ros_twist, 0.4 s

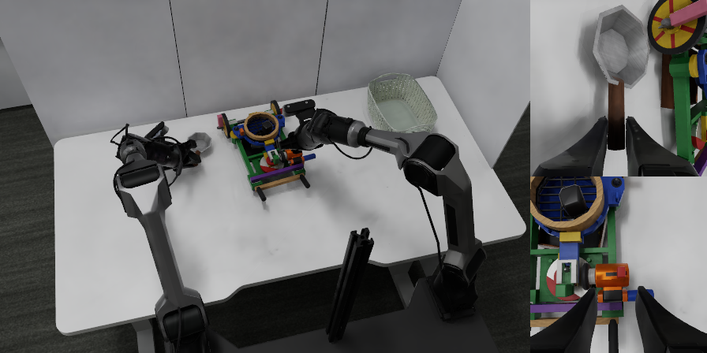R 420 -48 135, 51 5 -86, 11 -99 0, 32. L 494 227 42, 24 -66 -71, -2 -74 68, 14. Camera -433 230 1231, 57 -12 -81, -21 -98 0

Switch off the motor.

right_twist: {linear: {x: 0.025, y: 0.002, z: -0.046}, angular: {x: 0.00, y: 0.00, z: 0.00}}
right_gripper: {position: 0.033}
left_twist: {linear: {x: 0.000, y: 0.000, z: 0.000}, angular: {x: 0.00, y: 0.00, z: 0.00}}
left_gripper: {position: 0.000}
